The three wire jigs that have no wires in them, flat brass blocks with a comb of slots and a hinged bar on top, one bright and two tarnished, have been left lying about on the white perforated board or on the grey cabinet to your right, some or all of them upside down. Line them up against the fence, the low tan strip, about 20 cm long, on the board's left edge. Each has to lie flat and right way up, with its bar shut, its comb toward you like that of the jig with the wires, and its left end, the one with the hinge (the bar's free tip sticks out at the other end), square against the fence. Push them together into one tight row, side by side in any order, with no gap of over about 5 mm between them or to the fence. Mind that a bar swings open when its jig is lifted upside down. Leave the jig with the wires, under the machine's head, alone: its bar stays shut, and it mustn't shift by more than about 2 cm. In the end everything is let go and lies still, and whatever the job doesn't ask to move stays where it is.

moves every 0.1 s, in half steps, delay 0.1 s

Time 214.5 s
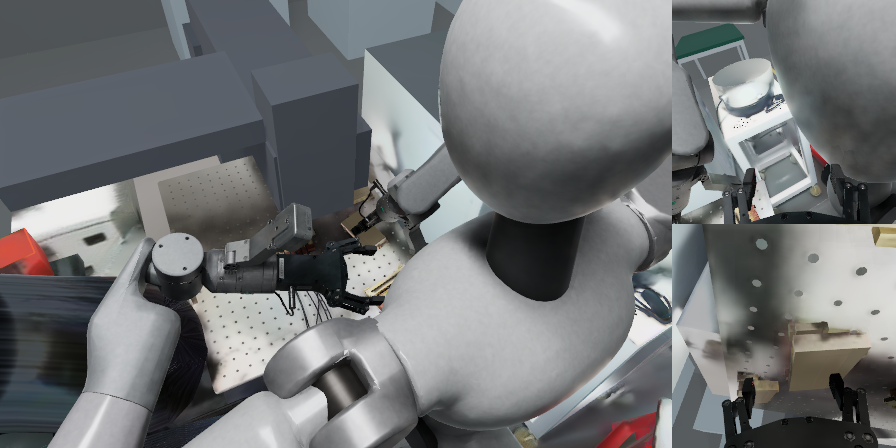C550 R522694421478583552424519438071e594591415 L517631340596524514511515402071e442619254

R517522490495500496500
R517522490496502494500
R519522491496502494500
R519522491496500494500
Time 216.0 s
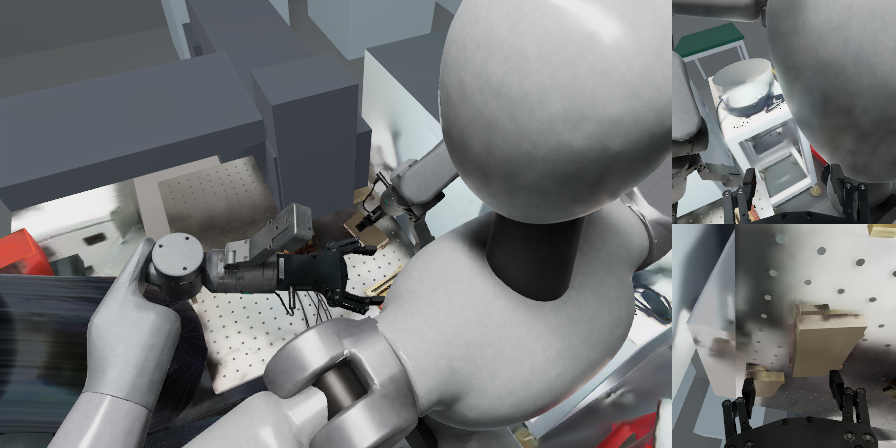C550 R524689420481584550424520438071e597587414 L517631340596524514511515402071e442619254

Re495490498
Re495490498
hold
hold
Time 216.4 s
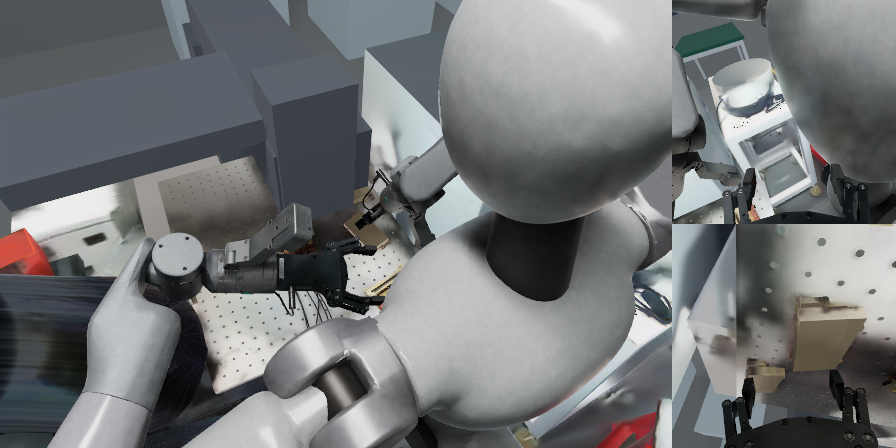C550 R524688420480584550424520438071e596586414 L517631340596524514511515402071e442619254

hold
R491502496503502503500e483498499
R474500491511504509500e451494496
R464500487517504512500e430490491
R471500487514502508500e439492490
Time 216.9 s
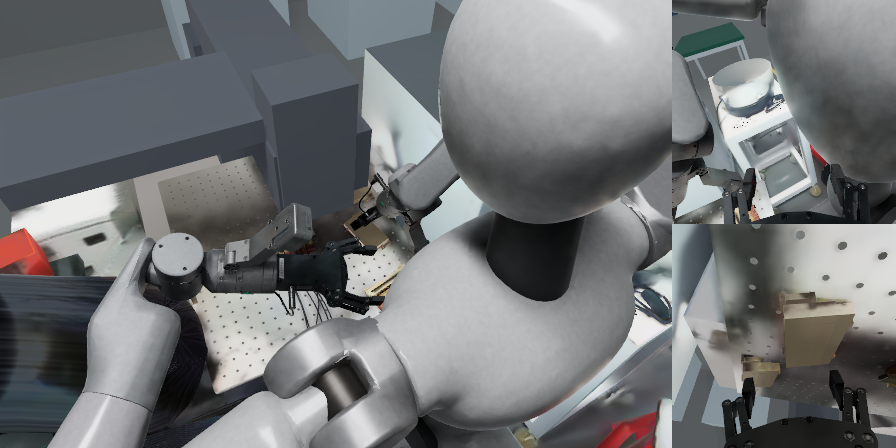C550 R520688419478580555421519441071e592585414 L517631340596524514511515402071e442619254

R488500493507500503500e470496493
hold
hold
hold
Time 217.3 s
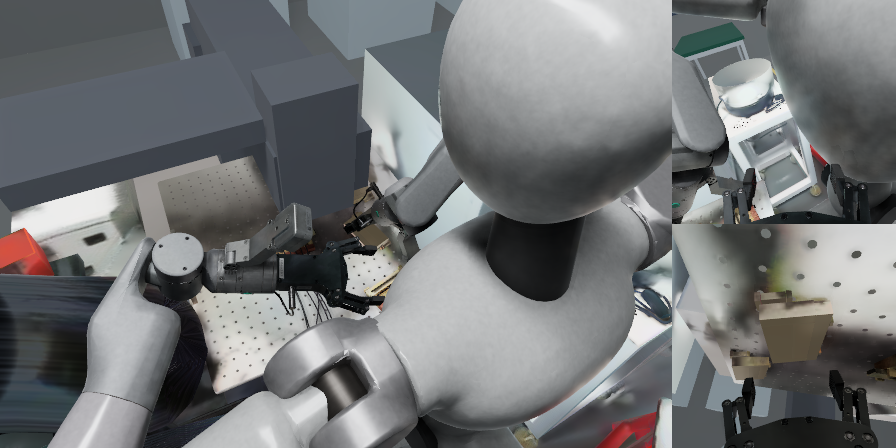C550 R518688418476577559421519442071e585584413 L517631340596524514511515402071e442619254

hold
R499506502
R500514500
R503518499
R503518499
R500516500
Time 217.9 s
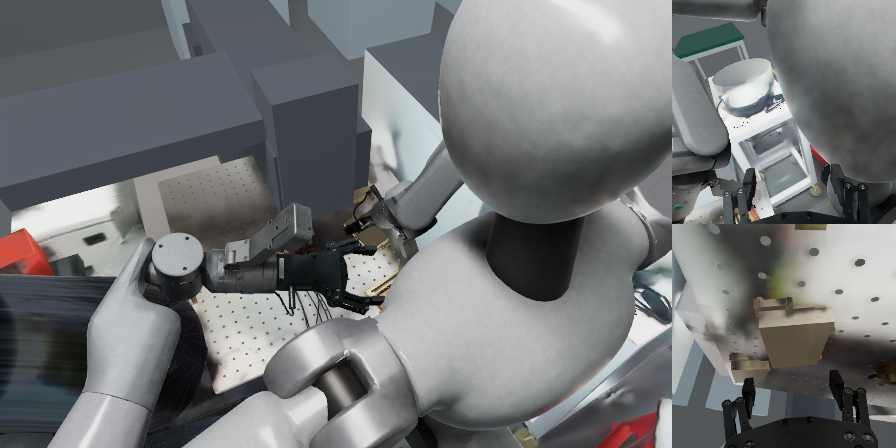C550 R518690418476577559421519442071e584585413 L517631340596524514511515402071e442619254

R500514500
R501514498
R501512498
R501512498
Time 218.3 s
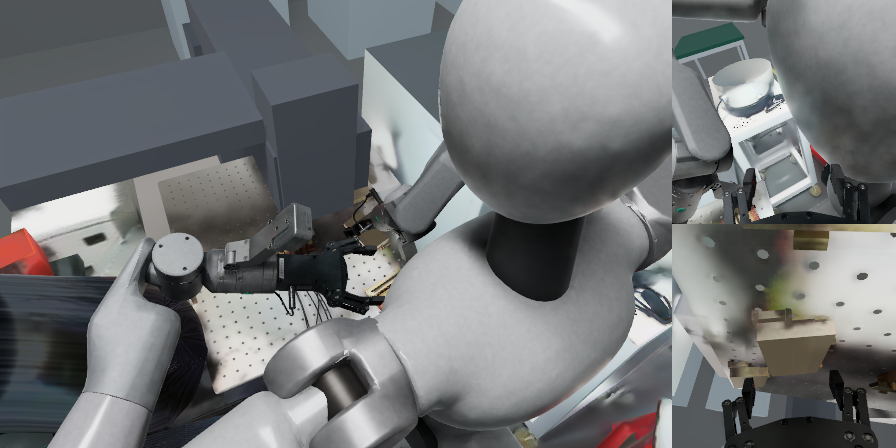C550 R518692418476577559421520442071e583587413 L517631340596524514511515402071e442619254

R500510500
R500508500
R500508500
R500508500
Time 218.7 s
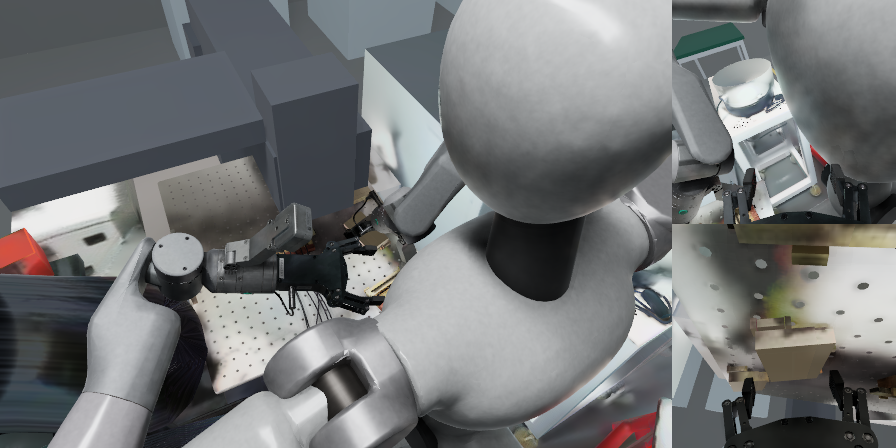C550 R518694418476577559421520442071e583588413 L517631340596524514511515402071e442619254

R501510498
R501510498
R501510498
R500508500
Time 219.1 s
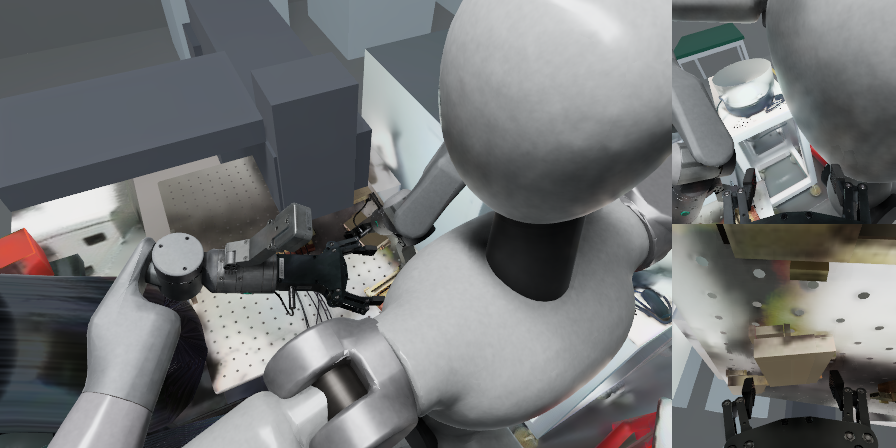C550 R518695418476577559421520442071e582589413 L517631340596524514511515402071e442619254

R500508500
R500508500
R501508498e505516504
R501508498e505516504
